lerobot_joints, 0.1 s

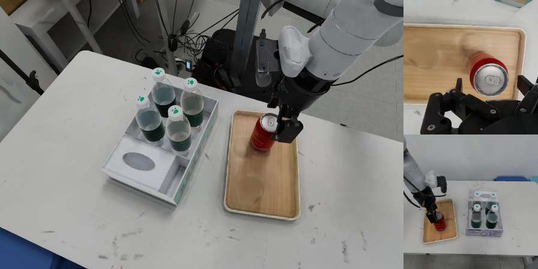R joints 83 72 116 -108 -17 -61 -22, 366 65 122, 8 -10 -99, -78 -63 1, 84. Camera 685 126 595, -34 -31 -89, -68 74 0
{"j1.pos": 83.1, "j2.pos": 71.7, "j3.pos": 115.5, "j4.pos": -107.9, "j5.pos": -17.4, "j6.pos": -60.5, "j7.pos": -22.1, "grip.pos": 99}

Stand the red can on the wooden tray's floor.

{"j1.pos": 86.2, "j2.pos": 71.7, "j3.pos": 117.0, "j4.pos": -100.2, "j5.pos": -15.2, "j6.pos": -70.6, "j7.pos": -23.2, "grip.pos": 100}
